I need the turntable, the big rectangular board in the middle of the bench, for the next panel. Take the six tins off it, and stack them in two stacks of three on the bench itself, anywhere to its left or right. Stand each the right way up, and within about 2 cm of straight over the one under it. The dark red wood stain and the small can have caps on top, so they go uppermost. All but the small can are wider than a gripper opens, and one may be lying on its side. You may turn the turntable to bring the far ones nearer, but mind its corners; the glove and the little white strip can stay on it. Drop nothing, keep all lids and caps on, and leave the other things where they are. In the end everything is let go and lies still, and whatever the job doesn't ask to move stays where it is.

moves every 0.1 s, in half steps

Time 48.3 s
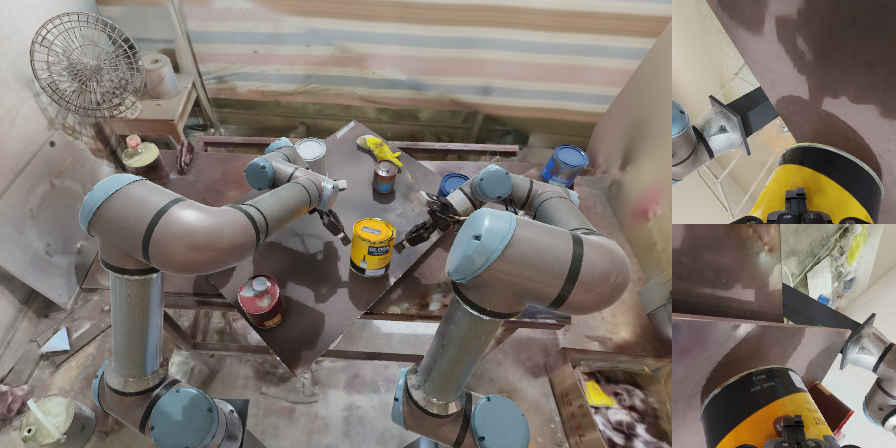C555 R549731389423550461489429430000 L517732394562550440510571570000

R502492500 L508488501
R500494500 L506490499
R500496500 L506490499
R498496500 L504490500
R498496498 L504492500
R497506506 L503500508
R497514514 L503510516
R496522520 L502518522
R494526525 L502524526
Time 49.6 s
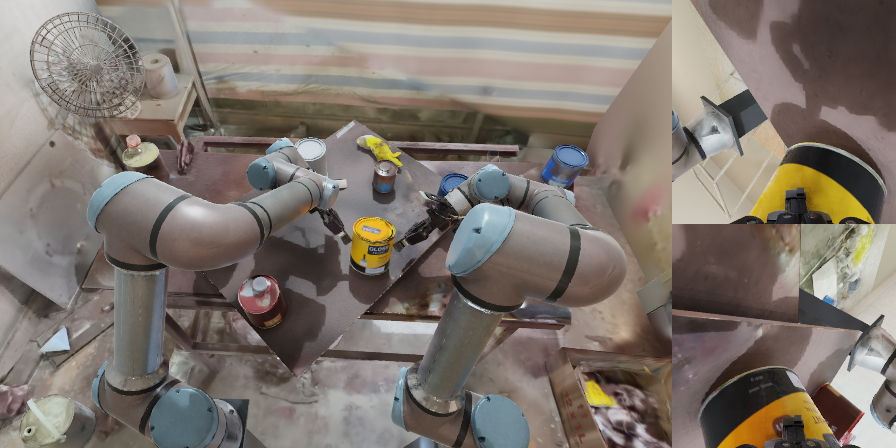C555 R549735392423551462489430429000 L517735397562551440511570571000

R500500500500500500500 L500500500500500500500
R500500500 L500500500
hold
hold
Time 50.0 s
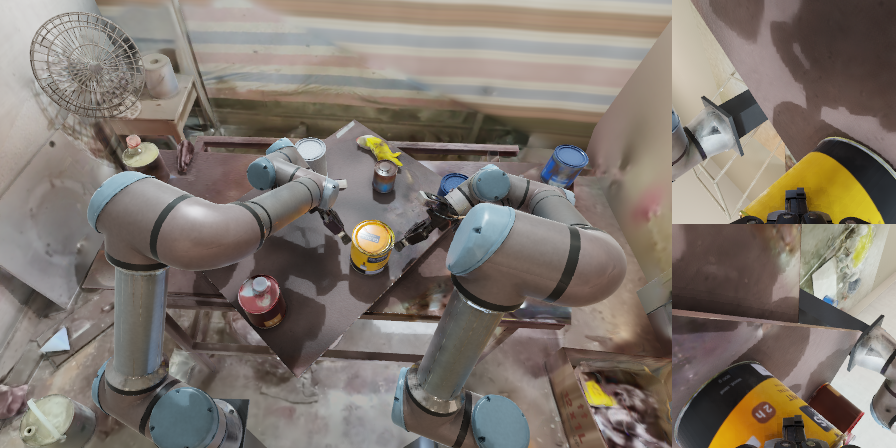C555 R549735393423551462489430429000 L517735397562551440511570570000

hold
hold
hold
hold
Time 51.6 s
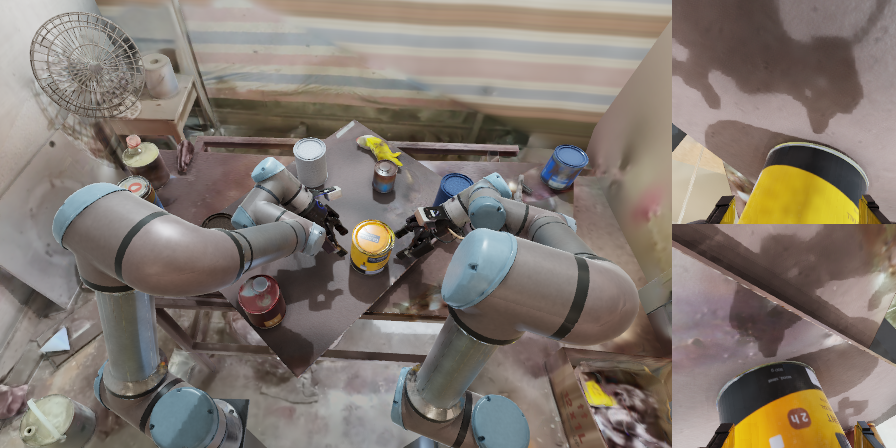C555 R549740396428568487495475403083 L517741397568570478505525597086

R489512511552490496506 L508508501552490496500
R487508507538494497500 L510504501538492497500
R486506505526496498500 L510500501526494498500
R484504503516496499500 L512498501516496499500
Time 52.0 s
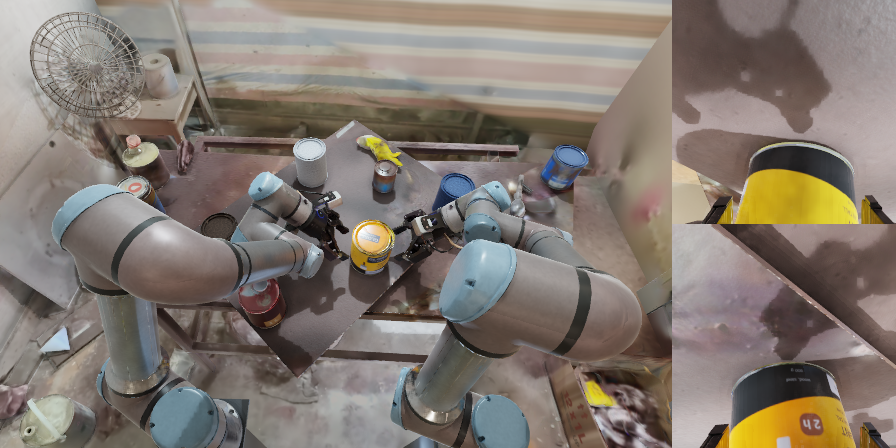C555 R547741397429570497497493400088 L518742398570571493502508600088

R484502501510498499500 L512498501512498499500
R484502499506498499500 L512498501508498499500
R486500499 L512498501506500499500
R488500499504500500500 L510500501
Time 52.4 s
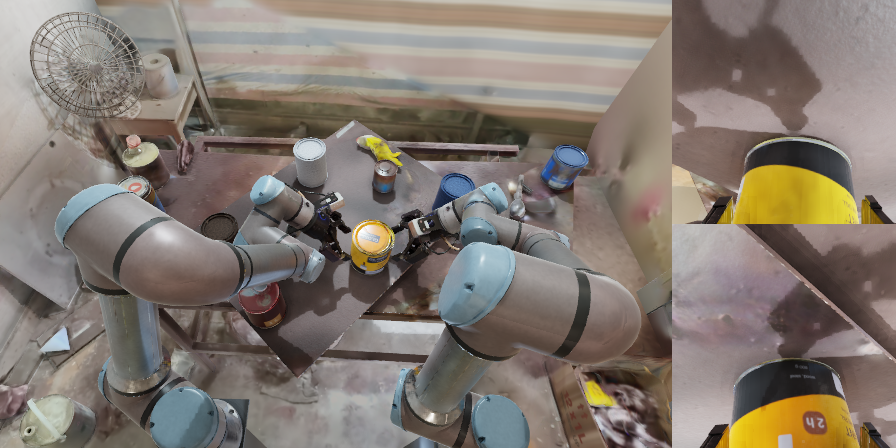C555 R545741397429571499498496400088 L520741398570571496501504600088

R490500499 L510500499504500500500
R490500499 L508502499
R490500499504500500500 L508502499504498500500
R490500499 L506502499
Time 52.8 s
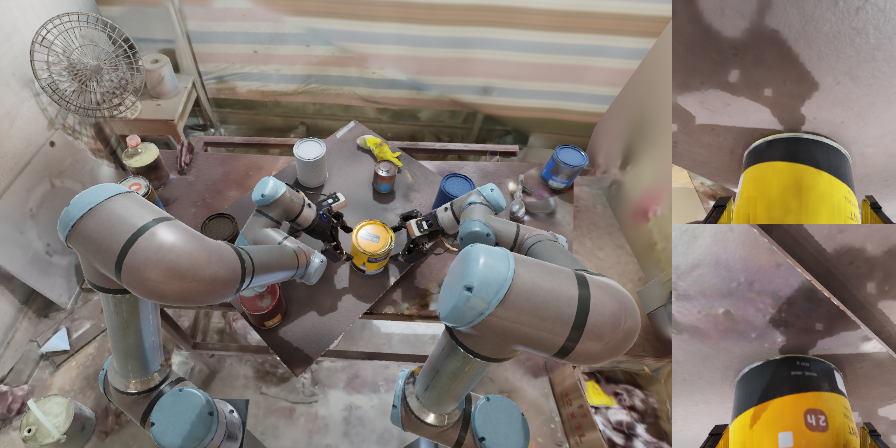C555 R544741397429571500498498400088 L521741398570571497501502600088

R490500499 L506502499
R492500499 L506500501
R492500499502500500500 L506500501504500500500
R492500499 L508500501
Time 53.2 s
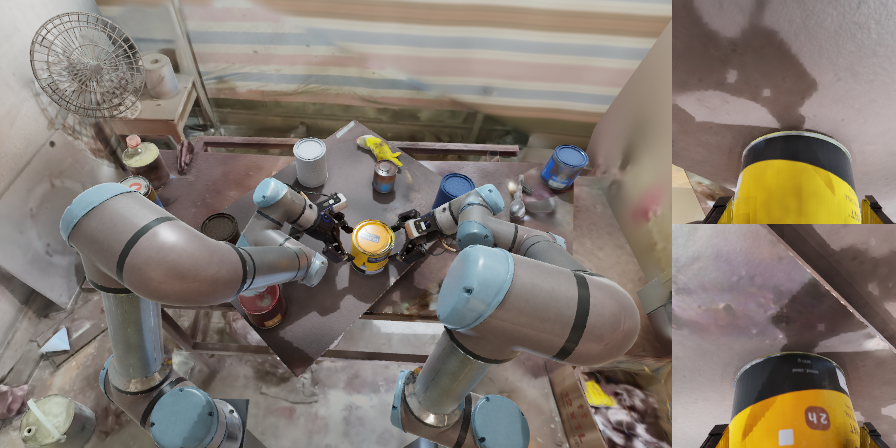C555 R543741398429571500499499400088 L522742398570571498501501600088

R492500499504500500500 L508500501
R490502499 L508502499
R492502499 L506502499502498500500
R494500499 L504502500
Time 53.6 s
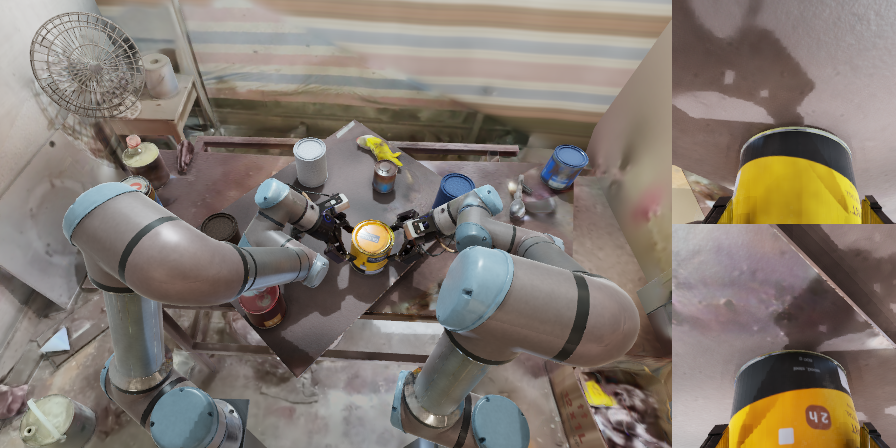C555 R542741398430571501499500400088 L523742398571571499501500600088

R496500498
hold
hold
hold
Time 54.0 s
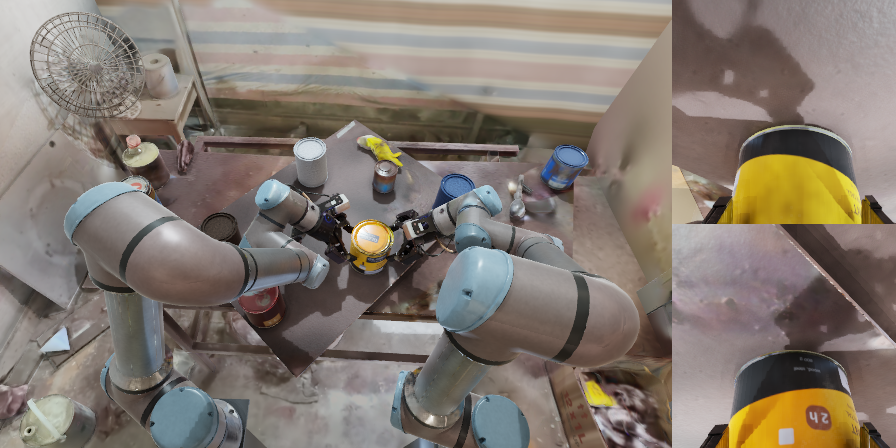C555 R542742398430571501499500400088 L523742398571571500501500600088

hold
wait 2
R500500500500498500494 L500500500500500500494
R498500500500498500494 L500500500500500500494
R498500500500498500489 L502500500500500500489
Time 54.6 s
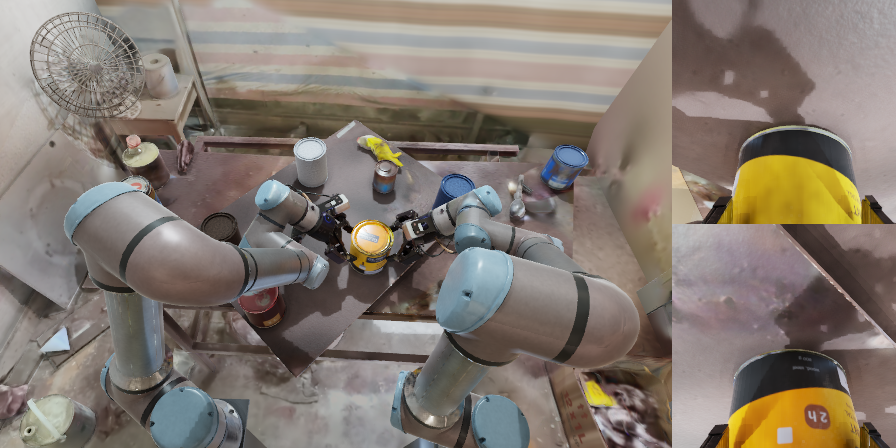C555 R542741397429571501499500400088 L523742398571571500500500600088

R498500502500500500489 L502500500500500500489
R500500502500500500491 L502500500500500500492
R498500502500500500491 L502500500500500500493
R498500502500500500491 L502500500500502500493
R498500502
R500494502 L502492500
R498486500 L502482500
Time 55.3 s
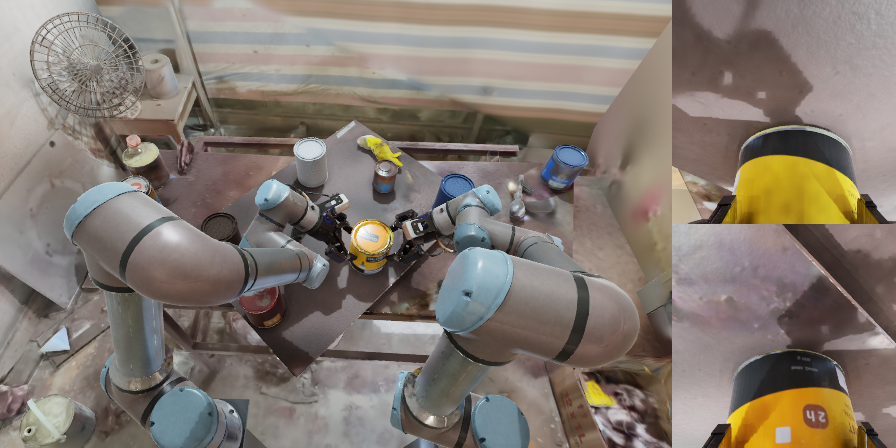C555 R542741397430571501499500400085 L523742398570571500500499600083

R500470500 L504466500
R502454500 L506452499
R520440500 L524436500
R536432501 L542426498
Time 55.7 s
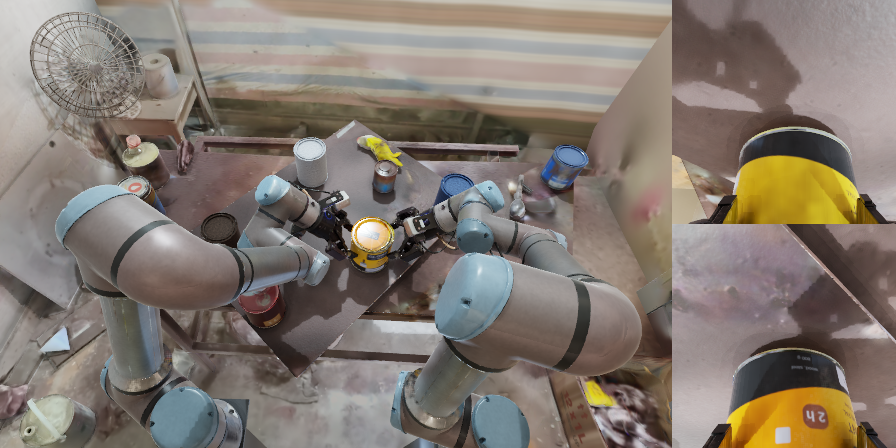C555 R542737397430571501499500400085 L524738398570571500501500600082

R562426499 L568420498
R584420497 L588414496
R606414497 L610408497
R622408496 L626402495
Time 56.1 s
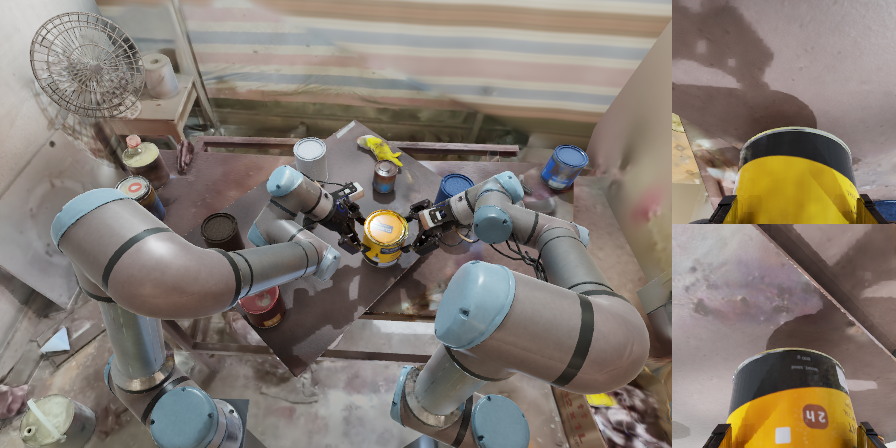C555 R552728397430571501499500400085 L533729398570571500501500600082

R626408495 L632402495
R626410495 L632404495
R616418494 L622412494
R606426495 L612420494
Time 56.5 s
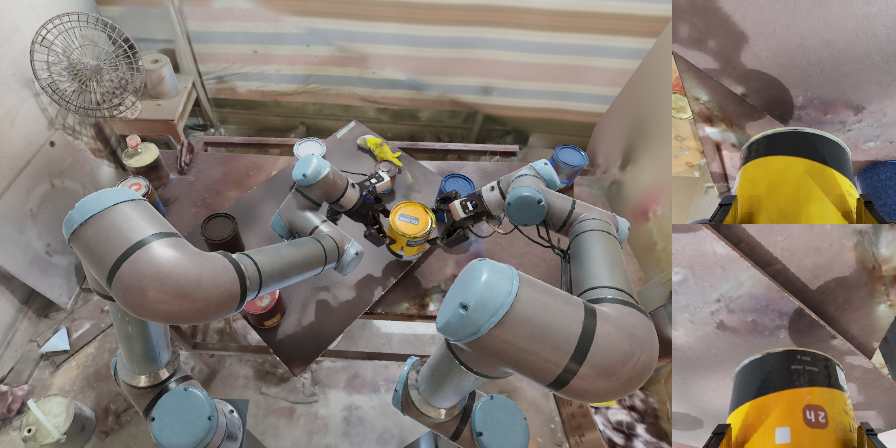C555 R567718397430571501499500400085 L548718397570571500501500600082

R590436494 L596430494
R576446496 L582440495
R558458497 L566454496
R544468498 L550464496
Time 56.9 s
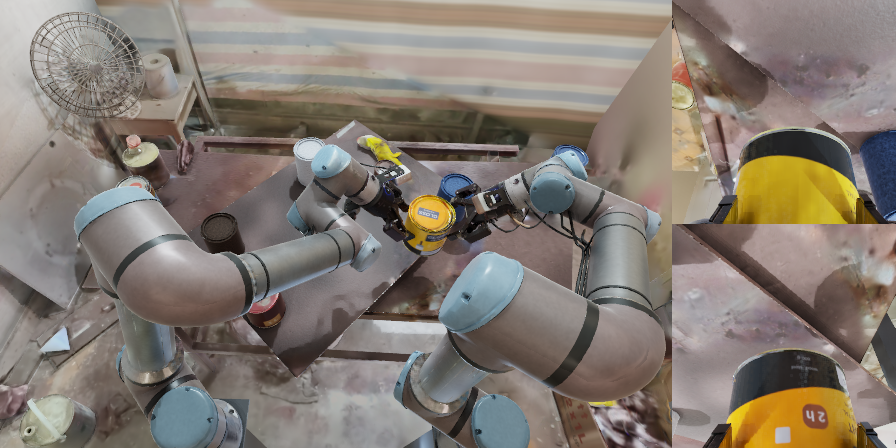C555 R577711396430571501499500400085 L558711397570571500501500600082

R528480498 L534474497
R516488499 L522482498
R508494499 L514488499
R504496500 L510492499
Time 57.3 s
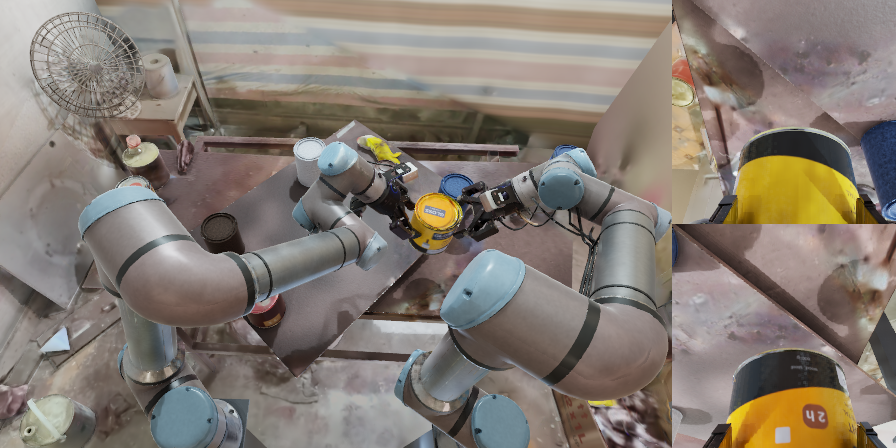C555 R579709396430571501499501400085 L561710397570571500501500600082

L508494499
L506494499
L506494499
L504494500
R508506499 L516500499
R520510498500502502490 L526506498
R530516497 L536510499500502500490
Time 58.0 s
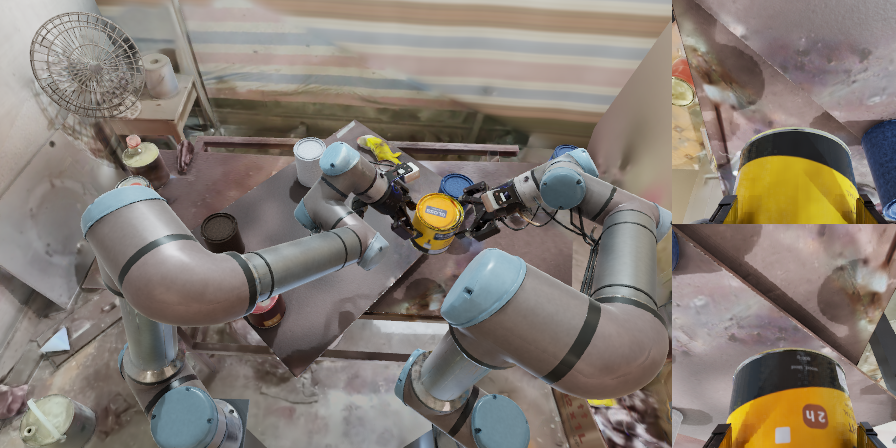C555 R580709396430571501499501400085 L561710397570571500501500600082

R536518497500504502490 L542512498500504498490
R540522497498506502490 L546514500
R542522496498506502490 L548516500500506498490
R542522496498506502490 L548516500
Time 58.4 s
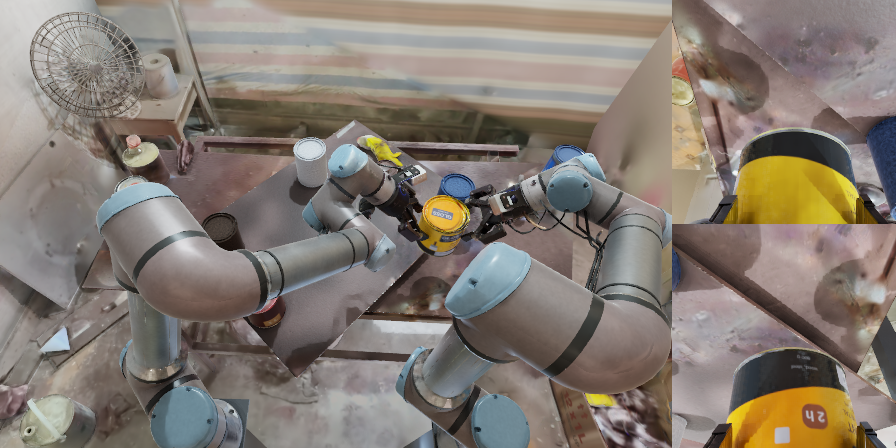C555 R585711396429571502498501400084 L566712397570571499502500600082

R544522496 L550516500500506500490
R534518497 L540512499
R536520497500504500490 L542510498
R536520497 L542512498500506500490
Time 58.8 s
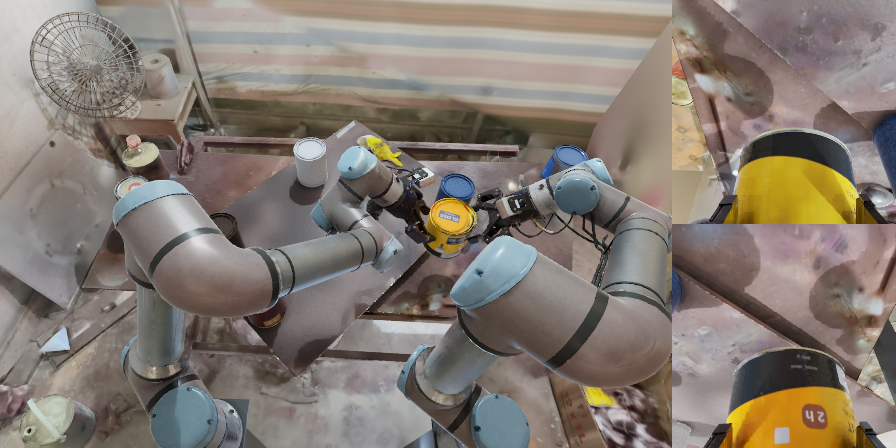C555 R590714396429571503496500400084 L571715397570572497504500600082

R538522497500506500490 L544512500
R540522497 L546514500
R542522496498506502490 L548514500500506498490
R542522496 L550514500
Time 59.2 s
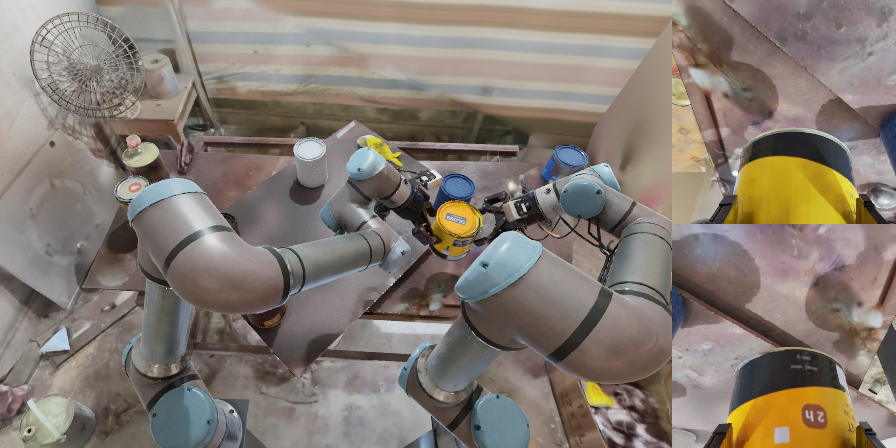C555 R595716395429571505494500400084 L576717397569572496506501600081

R542522496 L550516500500506498490
R544524496498504502490 L550514500500506500490
R534518497 L542510498
R534518497500504502490 L542510498
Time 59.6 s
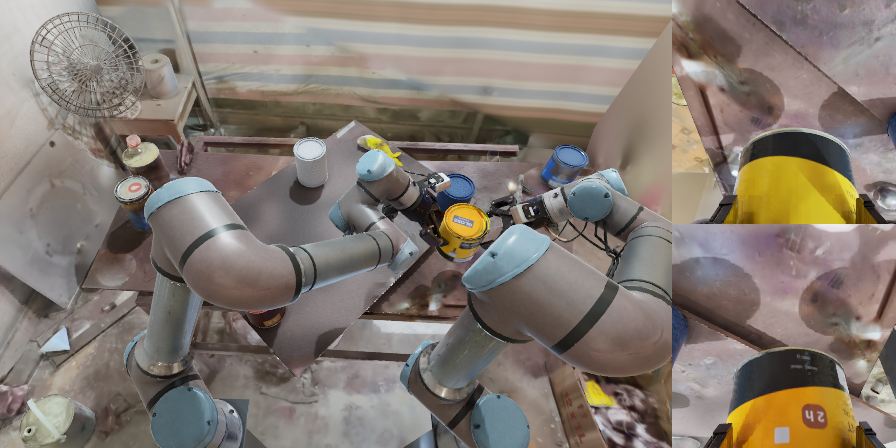C555 R600719395429570506492500400084 L581720397569572494508501600081

R534518497500504502490 L542510498500506500490
R538520497500506502490 L546512500
R540522497 L548514500
R542522496 L550514498500506498490
